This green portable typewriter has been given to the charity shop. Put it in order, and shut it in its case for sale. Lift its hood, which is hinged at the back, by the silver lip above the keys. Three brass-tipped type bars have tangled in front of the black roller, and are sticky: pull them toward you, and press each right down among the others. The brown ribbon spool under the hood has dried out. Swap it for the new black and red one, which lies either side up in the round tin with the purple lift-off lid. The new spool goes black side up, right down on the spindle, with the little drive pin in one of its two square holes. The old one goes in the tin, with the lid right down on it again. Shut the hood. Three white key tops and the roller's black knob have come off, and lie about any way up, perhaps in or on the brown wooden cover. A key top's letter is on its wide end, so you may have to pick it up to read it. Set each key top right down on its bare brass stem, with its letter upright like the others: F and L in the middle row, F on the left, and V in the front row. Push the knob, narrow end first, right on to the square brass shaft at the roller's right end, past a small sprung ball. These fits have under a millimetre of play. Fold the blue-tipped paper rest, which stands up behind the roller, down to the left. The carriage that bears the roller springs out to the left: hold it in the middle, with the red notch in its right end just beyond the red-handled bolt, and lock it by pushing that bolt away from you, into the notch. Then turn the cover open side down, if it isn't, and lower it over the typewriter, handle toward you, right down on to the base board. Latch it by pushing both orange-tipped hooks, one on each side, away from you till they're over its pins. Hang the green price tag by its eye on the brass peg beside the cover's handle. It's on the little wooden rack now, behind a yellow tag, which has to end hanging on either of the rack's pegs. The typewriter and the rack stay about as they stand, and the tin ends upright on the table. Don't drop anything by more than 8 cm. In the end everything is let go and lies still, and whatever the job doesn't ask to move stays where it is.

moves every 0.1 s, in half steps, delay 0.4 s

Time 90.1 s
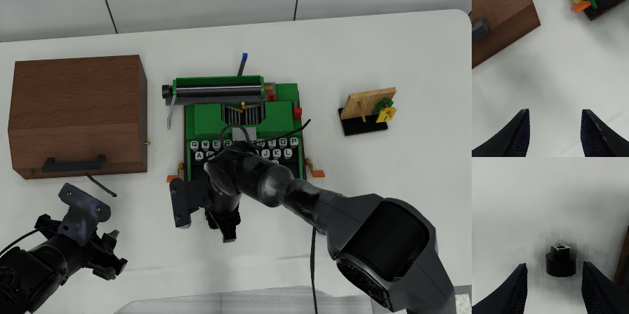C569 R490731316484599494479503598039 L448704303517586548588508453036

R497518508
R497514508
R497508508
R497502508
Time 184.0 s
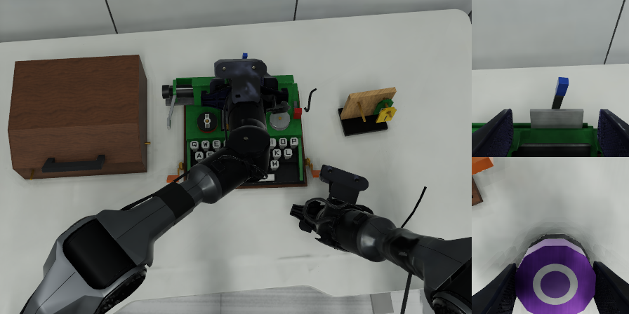C569 R543733314510596528595500467054 L503698373497548588600499504061

R503510506473502510490
R502508504479500506490
R500504502488500503490
R502504498
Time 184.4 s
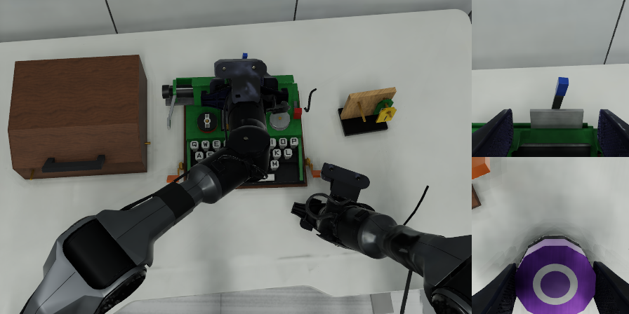C569 R544734315509596525594500467054 L503698373497548588600499504061

R502504498
R502504498
R502504498
R502504498
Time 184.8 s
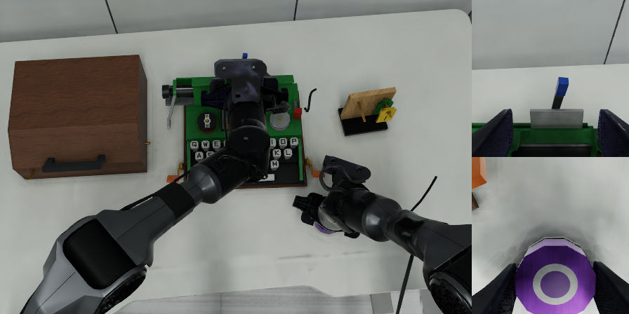C569 R544734316505598517595500467054 L503698373497548588600499504061

R502504498
R502504498
hold
hold
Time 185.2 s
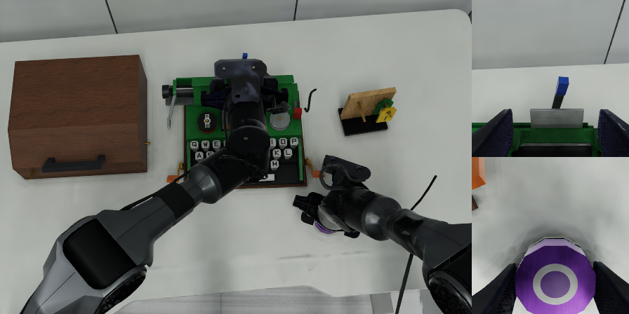C569 R544734316505599516594500467054 L503698373497548588600499504061

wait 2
R502502498500500500517
R502502498500500500517
R502500500500500500512
R500496502
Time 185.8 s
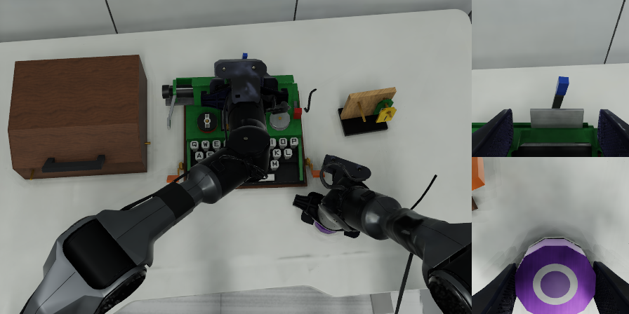C569 R544734316505599516594500466054 L503698373497548588600499504061

R500496502
R498496502
R498496502
R498496502
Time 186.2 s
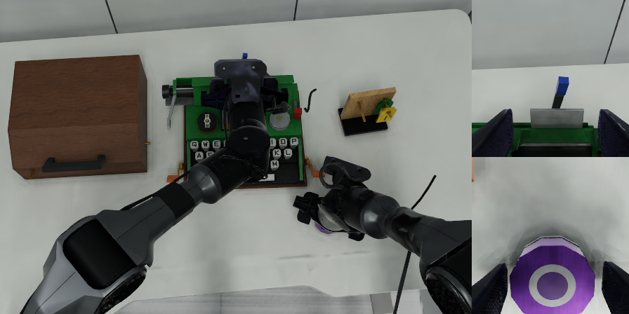C569 R544735315506599514594499466070 L503698373497548588600499504061

R498496502
R500496502
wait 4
L501504510
L501508516
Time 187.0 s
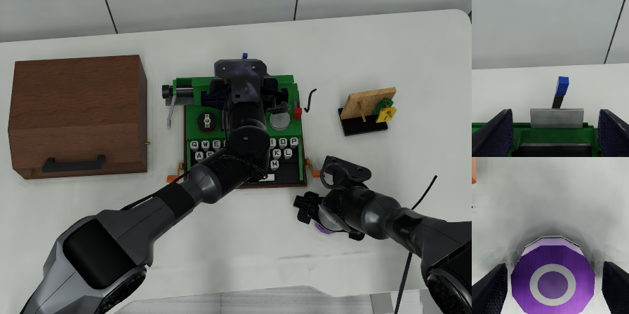C569 R544735315506599515594500466070 L503698373497548588600500504061

L500510522
L496510520
L496510520
L494510522
L494508524
L494510524
L494508520
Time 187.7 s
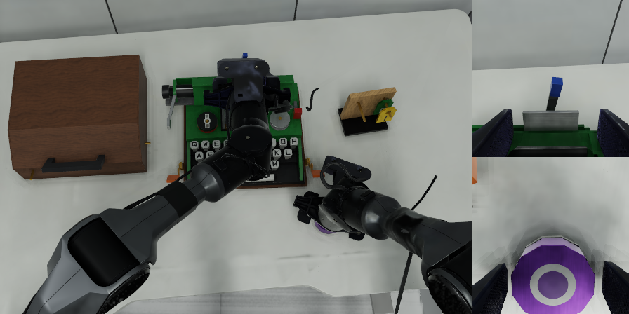C569 R544735315506599515594500466070 L505699374498548588600499503061

L495506516500498500495
L495504512500500500495
L495504510498500500492
L493502509498500500492
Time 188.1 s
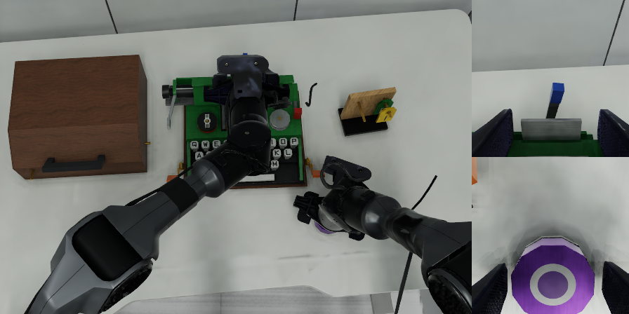C569 R544735315506599515594500466070 L504700377497548588600500503061

L493502507500498500492
L495502508500498500492
L498502504500498500492
L500500502500500500492
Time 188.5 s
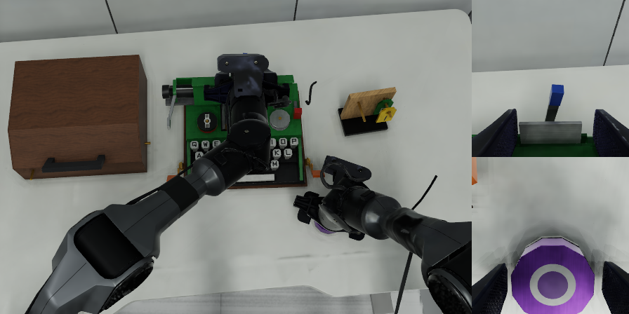C569 R544735315506599515594500466070 L504700377498548588600500503053

L500500500500500500492
L500500500500500500495
L500500500500500500495
L500500500500500500506
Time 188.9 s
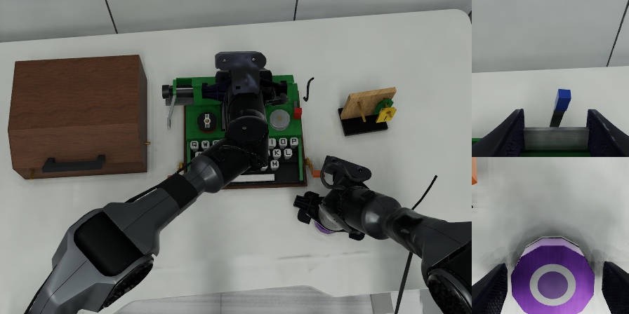C569 R544735315506599515594500466070 L503701378497548588600500504044

hold
hold
hold
L502494472490500499500
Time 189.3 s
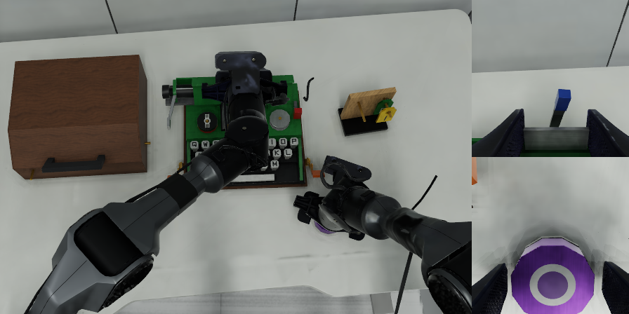C569 R544735315506599515594500466070 L503701378497548588600500504044

L505488444478500498500
L504492422470502500500
L506500406464502499500
L506518402464500499500
L506530404462500499500
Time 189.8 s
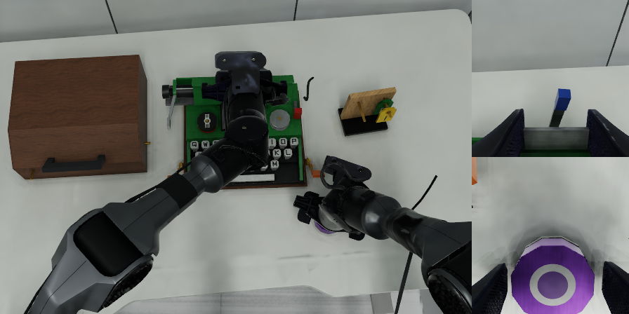C569 R544735315506599515594500466070 L504700378497550587600499503044

L505548410462498499500
L507558416462498499500
L505550436470498498500
L502556446472496498500
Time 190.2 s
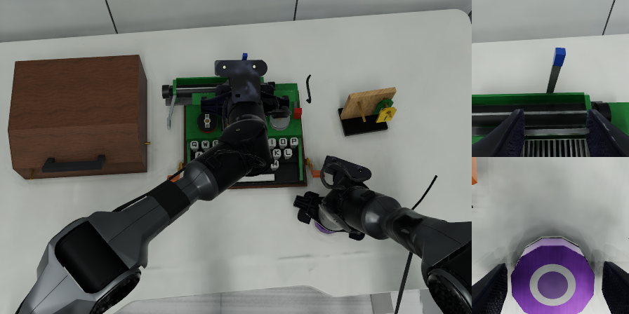C569 R544735315506599515594500466070 L504700366499563577600500502044

L500558456474494496500
L499560460476494496500
L499560462476494496500
L499552468480494498500
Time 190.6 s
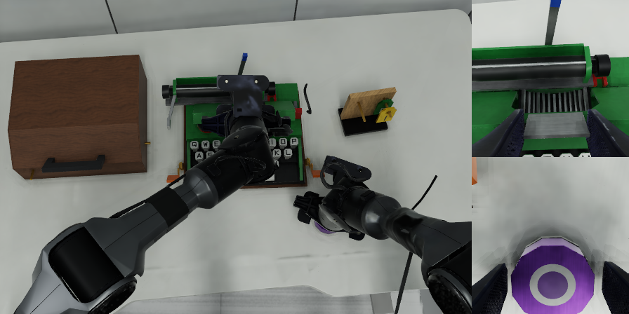C569 R544735315506599515594500466070 L504704357499574567600501501044

L498552472482494499500
L498552474482494499500
L498554476482492499500
L500554476482492499500
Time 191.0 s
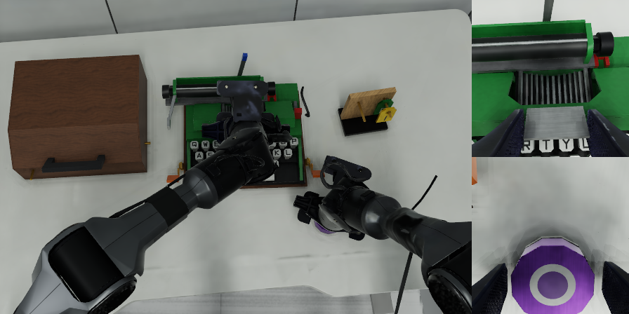C569 R544735315506599515594500466070 L505708354499579562600500500045

L500552480482494499500
L499544482484496499500
L499536484488496497500
L499532486490496497500
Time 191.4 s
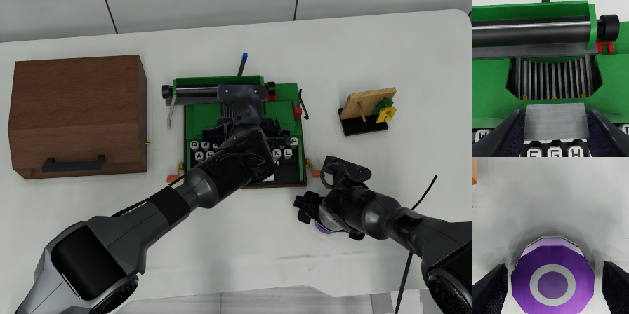C569 R544735315506599515594500466070 L505712353499582558600501501045

L499532486492496499518
L499530488492496499518
L497522490494498500510
L497512492
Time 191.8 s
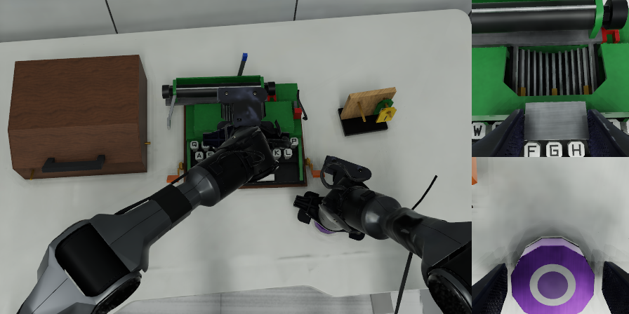C569 R544735315506599515594500466070 L505714352499584554600500502045

L498506494
hold
hold
hold
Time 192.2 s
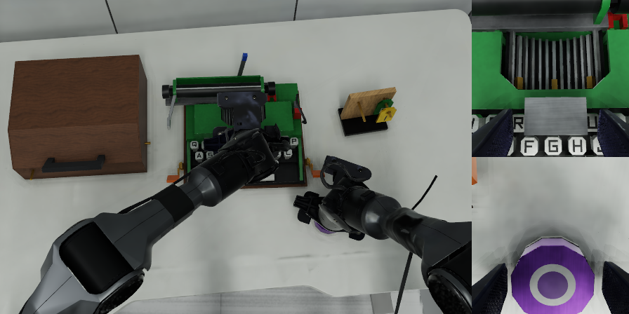C569 R544735315506599515594500466070 L505718350499586551600500503061

hold
L500496500
L500496500
L500496500
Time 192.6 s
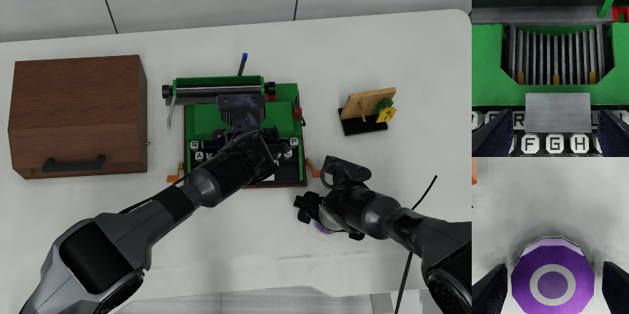C569 R544735315506599515594500466070 L504719350498586550600500504061

L500496502
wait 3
R498484500 L503480490
R498468500 L504462478
R498462500 L509456485504502500485
R498464498 L515460493506504502485
R496472500 L526464520514506505461
R496478500 L540458547522508504468
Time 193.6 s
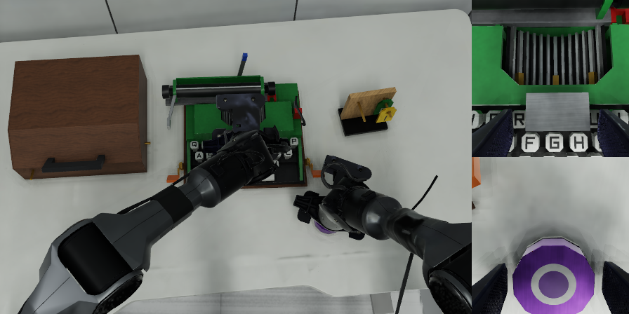C569 R544734316505599516594500466070 L505717350499586551600498504061

R496486502 L546454574532512505466
R494492502 L545456590536514505482
R494494502 L524460598538516507500
R494494502 L506462603538516505500
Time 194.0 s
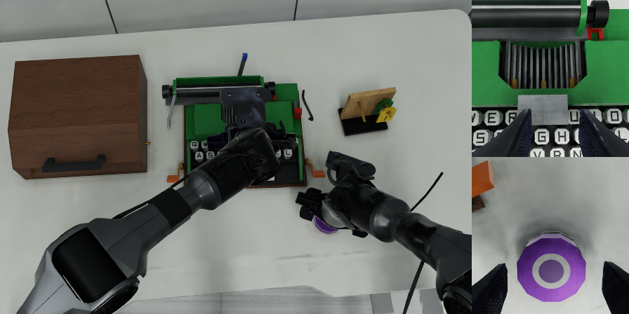C569 R544729316505599516594500466070 L508709351502583555600496502026

R494494502 L488468597534514505500
R496496502 L480472593532512505500
L484482569524510504500
L490488551518508503500
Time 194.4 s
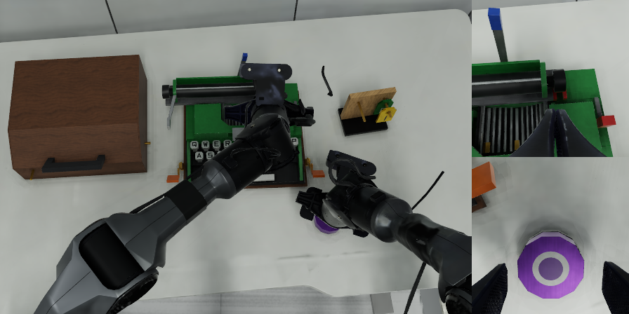C569 R544728315505599516594500466070 L515702364507572570600496494000

L495492534514506503500
L500496524510504505500
L501500516506504504500
L501504510504502504500
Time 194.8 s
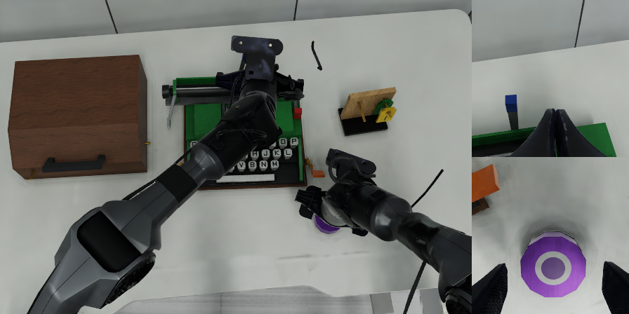C569 R544728316505599515594500466070 L512697377511560579599497489000

L502504506
L502504506
L502504506
L502504506
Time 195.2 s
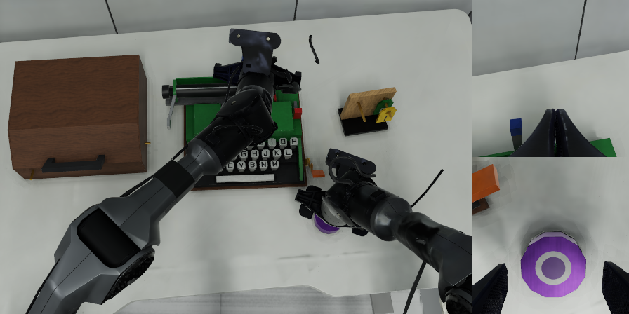C569 R544728316505599515594500466070 L512696380512557581599498487000

L500504504
hold
hold
L478500500
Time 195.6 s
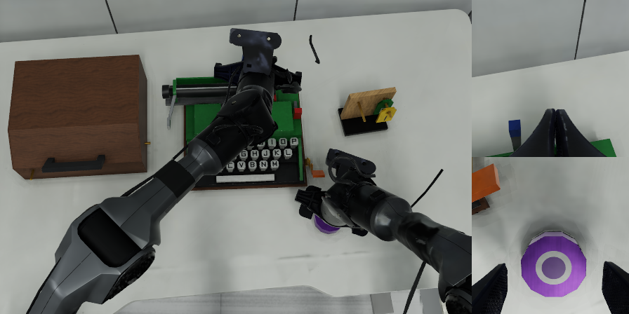C569 R544728316505599515594500466070 L512696380512557581599498487000

L454502498
L432508498
L420504499
L426514498
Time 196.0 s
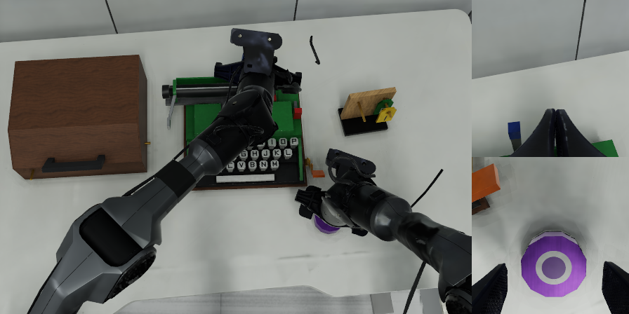C569 R544728316505599515594500466070 L512696381512557582599500486000

L438520497
L456522496
L468524495
L478520494
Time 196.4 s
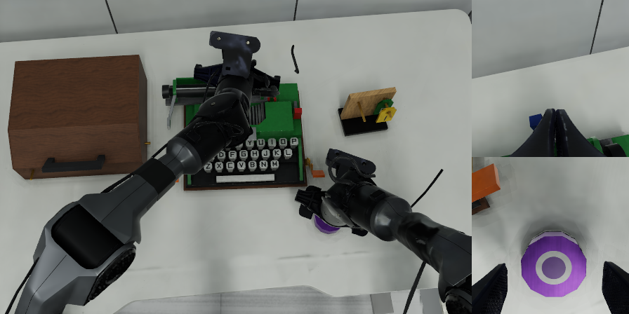C569 R544728316505599515594500466070 L502699381511557581599501485000

L482518495
L486516495
L486512497
L486506497
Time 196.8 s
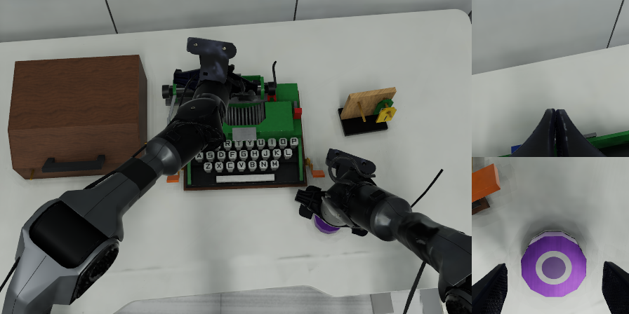C569 R544728316505599515594500466070 L494704381511557582599501485000

L488510495
L488514495
L490516495
L490516497
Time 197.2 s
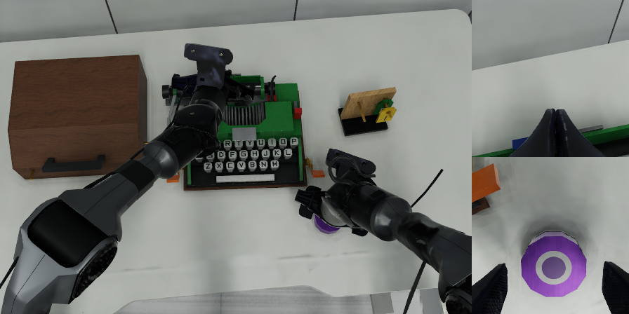C569 R544728316505599515594500466070 L493707381512556582599501485000

L490514495
L490514495
L490514495
L492512495
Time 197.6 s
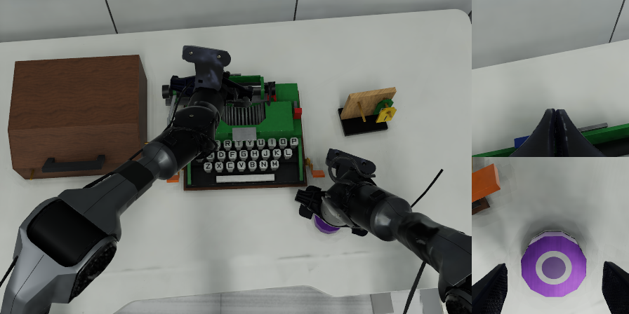C569 R544728316505599515594500466070 L493708381513555582599500484000

L492512495
L492512495
L492512495
L494508496
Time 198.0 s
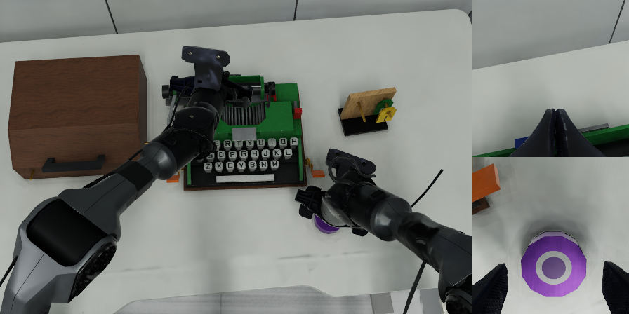C569 R544728316505599515594500466070 L492708381513555583599500484000

L496504498
hold
hold
hold
R492484525510492499466 L476482496496498500500
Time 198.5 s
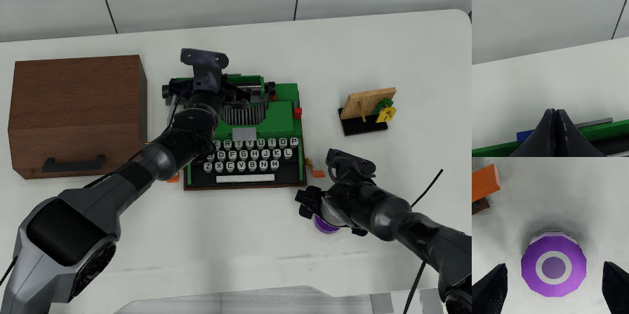C569 R544728316505599515594500466070 L492709380513556582599500485000

R482470551518486497466 L454466492494498502500
R479464562522484498478 L445454491494498502500
R478460568526482496460 L443454489490496501500
R478460570529480494464 L445466485484494501500
R481466565525482494479 L453478484482494501500
